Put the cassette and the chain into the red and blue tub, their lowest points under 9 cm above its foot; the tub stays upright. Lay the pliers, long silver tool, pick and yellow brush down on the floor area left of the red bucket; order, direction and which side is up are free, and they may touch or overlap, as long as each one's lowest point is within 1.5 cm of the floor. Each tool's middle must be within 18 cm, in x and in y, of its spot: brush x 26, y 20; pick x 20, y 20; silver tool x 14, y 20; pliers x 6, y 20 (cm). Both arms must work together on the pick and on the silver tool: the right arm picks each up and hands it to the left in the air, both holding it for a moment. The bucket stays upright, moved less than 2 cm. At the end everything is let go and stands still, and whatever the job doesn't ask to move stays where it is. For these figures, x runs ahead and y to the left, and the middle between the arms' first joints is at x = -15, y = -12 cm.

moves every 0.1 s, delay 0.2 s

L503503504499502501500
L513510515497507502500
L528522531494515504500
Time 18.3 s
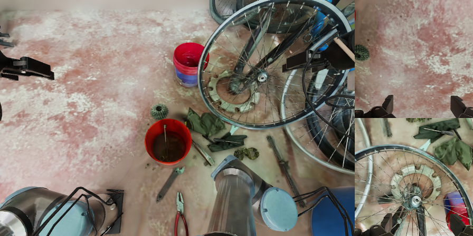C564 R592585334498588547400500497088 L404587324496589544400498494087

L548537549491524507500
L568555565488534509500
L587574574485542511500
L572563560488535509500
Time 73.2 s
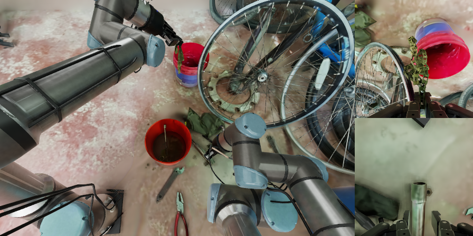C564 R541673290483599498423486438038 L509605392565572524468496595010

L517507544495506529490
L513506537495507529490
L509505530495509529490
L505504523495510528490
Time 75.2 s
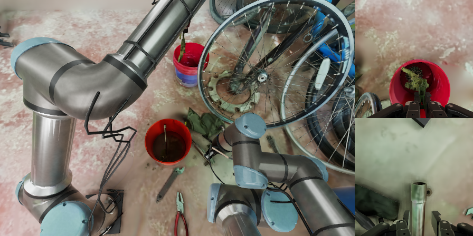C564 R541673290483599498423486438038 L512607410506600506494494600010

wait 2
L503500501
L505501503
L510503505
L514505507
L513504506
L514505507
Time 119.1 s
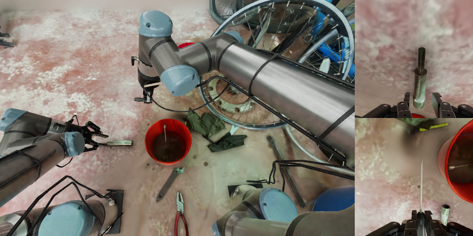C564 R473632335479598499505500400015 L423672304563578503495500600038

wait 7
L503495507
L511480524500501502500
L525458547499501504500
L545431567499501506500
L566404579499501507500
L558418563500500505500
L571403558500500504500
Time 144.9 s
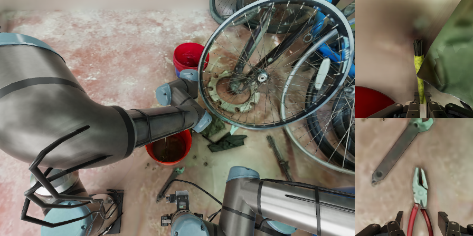C564 R508675230500600501600500503057 L521685316507586450599500514010

L487484512
L489481512
L493484509
L494483509
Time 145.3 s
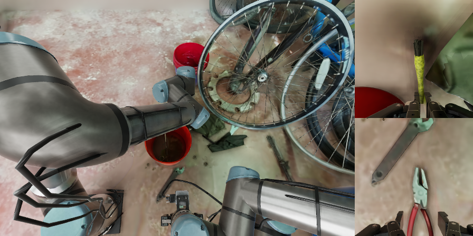C564 R508675230500600501600500503057 L517682318507586450599500514010

L495482509
L496485508
L496483508
L495482509
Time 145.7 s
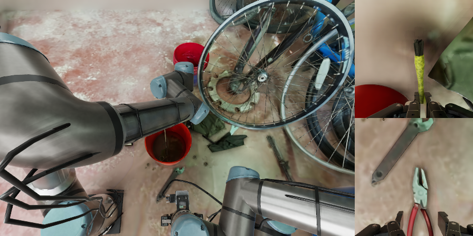C564 R508675230500600501600500503057 L516679320507586450599500514010

L496485507
L496486507
L497488506
L498491505
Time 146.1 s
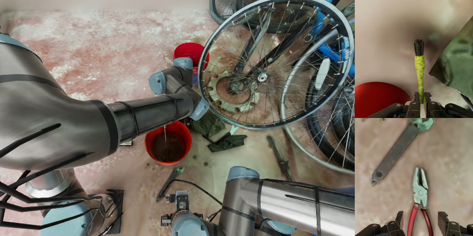C564 R508675230500600501600500503057 L514675322507586450599500514010

L499493504
L500495503
L500497502
L500497501
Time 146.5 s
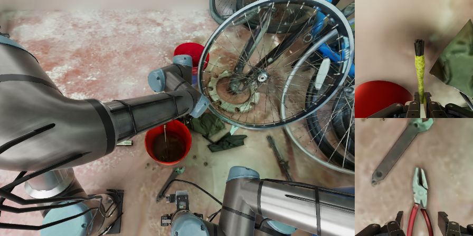C564 R508675230500600501600500503057 L514673323507586450599500514010

L500498501
L500498501
hold
hold
hold
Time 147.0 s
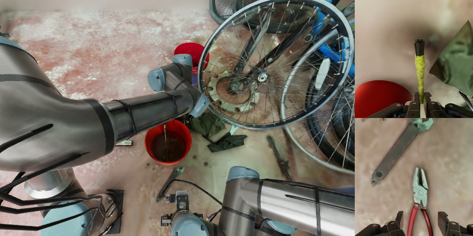C564 R508675230500600501600500503057 L514673323507586450599500514010

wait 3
L496501504500498500490
L483502514501492500490
L464503529501483501490
L438504544501471501490
L412505557501460501490
L386505565501450501490
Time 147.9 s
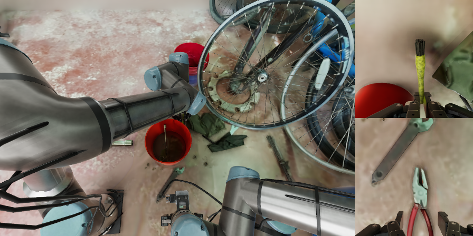C564 R508675230500600501600500503057 L509673328512587452597500523010

L405504551501459501490
L389504549501454501490
L374504543500449500490
L397504532500459500490
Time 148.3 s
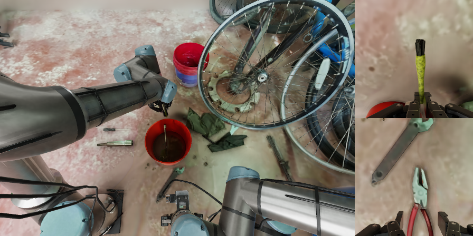C564 R508675230500600501600500503057 L485674342527588460583500556010

L381503528500453500490
L372503520500450499490
L397502513500459499490
L389502506499456499491
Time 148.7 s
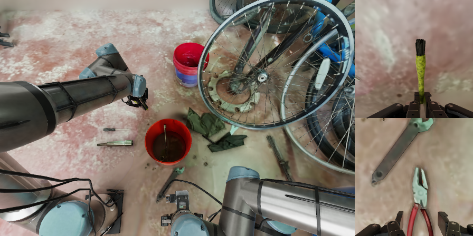C564 R508675230500600501600500503057 L457675351540588474555500583010

L389501498499457499490
L390501492499457498491
L400501488499461498491
L423500488499469498491
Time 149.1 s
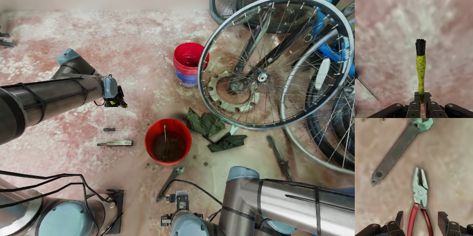C564 R508675230500600501600500503057 L430675353548587490521500598010

L449500490499479499491
L471500493500488499491
L486501495500494500491
L494501497
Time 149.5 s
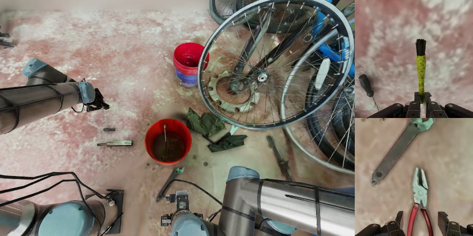C564 R508675230500600501600500503057 L412675350550587502497500600010

L498501498
L499501498
hold
hold
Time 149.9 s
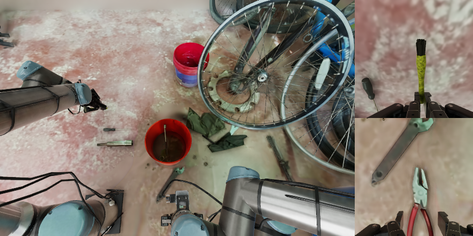C564 R508675230500600501600500503057 L411675350550587503495500600010

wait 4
L500503501
L500506501
L500511501
L500517500
L500520500
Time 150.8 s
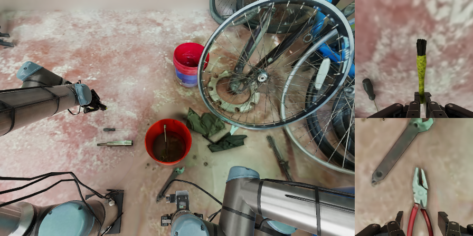C564 R508675230500600501600500503057 L410676350550587503495500600010

L500522500
L500521500
L500519500
L500515499
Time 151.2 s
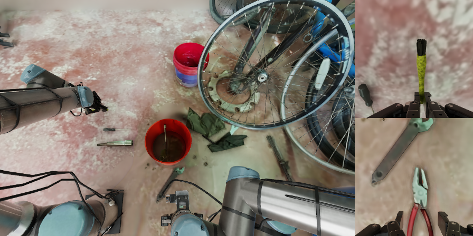C564 R508675230500600501600500503057 L410680350550587503495500600010

L500512499
L500509499
L500506500
L500504500500500500525
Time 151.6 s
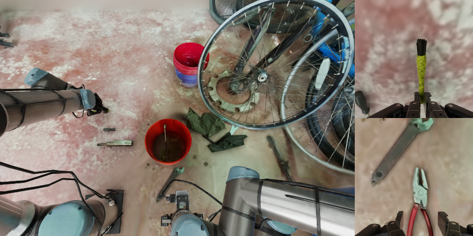C564 R508675230500600501600500503057 L410683350550587503495500600010

L500502500500500500525
L500501500500500500525
L500501500500500500525
L500498500499500500515
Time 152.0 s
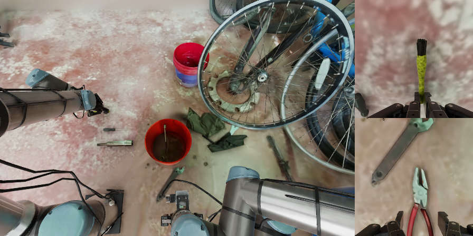C564 R508675230500600501600500503057 L410684350550587503495500600018

L500495500
L499490500
L499484501
L498480501501500500540
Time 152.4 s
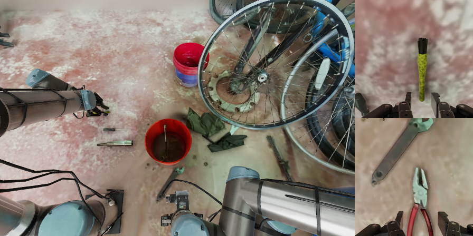C564 R508675230500600501600500503057 L410684349550587502495500600034

L497478501501500500540
L496477501501500500540
L496476501501500500540
L496476501500500500540
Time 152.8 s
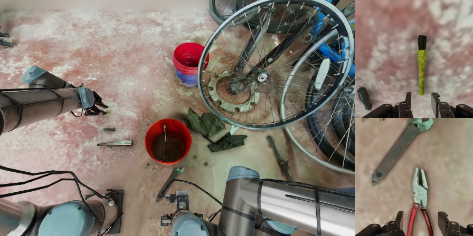C564 R508675230500600501600500503057 L410680349550587502495500600047

L496476501500500500524
L495476501500500500513
L495476501500500500514
L495476501
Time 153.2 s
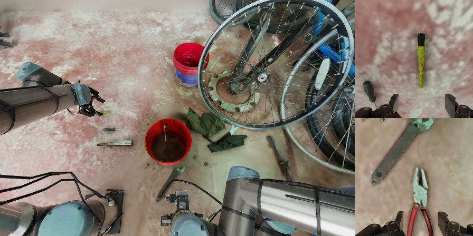C564 R508675230500600501600500503057 L409675349550587502495500600084

L495476501
L495479501
L496482500
L497487500
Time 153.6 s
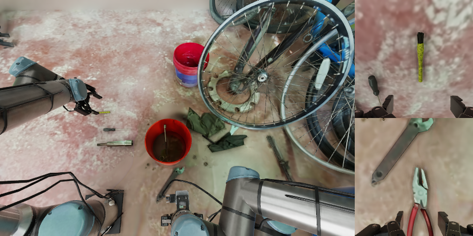C564 R508675230500600501600500503056 L408669349550587502495501600087

L498491501
L499494501
L499496501
L499497501
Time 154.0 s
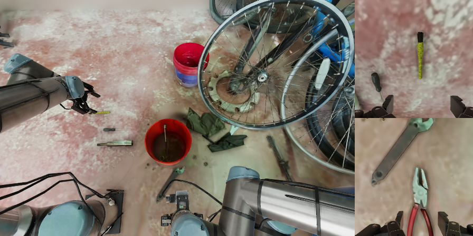C564 R508675230500600501600500503056 L407667349550587502495501600087

L499497501
L499497501
L500498501
hold
hold
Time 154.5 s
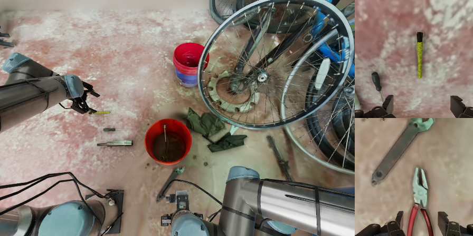C564 R508675230500600501600500503056 L407666349550587502495500600087

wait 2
R500503500
R500506500
R500511500
R500516500499499500500
R500519501
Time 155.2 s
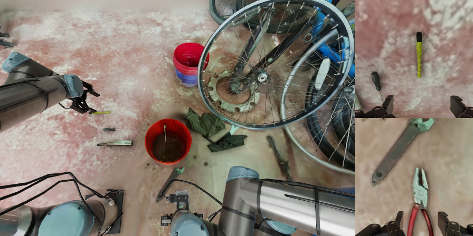C564 R507676230500600501600500503056 L407666349550587502495500600087

R500522501
R501521501
R501521500
R501518500
